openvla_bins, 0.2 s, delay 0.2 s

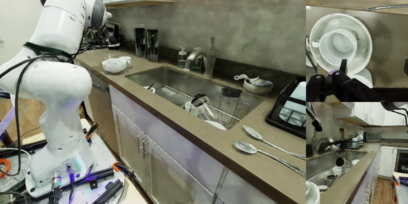R -337 -387 1029, 12 92 37, -69 -20 70, 88. Camera 345, 0 -87 -50

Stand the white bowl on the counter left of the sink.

128 128 128 128 128 128 255
